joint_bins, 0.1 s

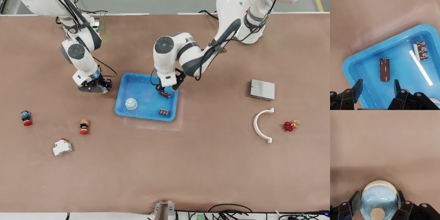R joints 10 14 11 -153 -16 168 40, 371 -351 15, 0 0 -100, -4 -100 0, 65. L joints -28 33 -27 -102 17 131 -121, 402 13 113, -2 0 -100, 86 -50 -2, 56. Camera 865 29 1044, -33 -2 -94, -1 100 -1

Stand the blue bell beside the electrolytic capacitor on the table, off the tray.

129 128 128 128 128 128 129 77 127 129 128 129 128 128 127 172
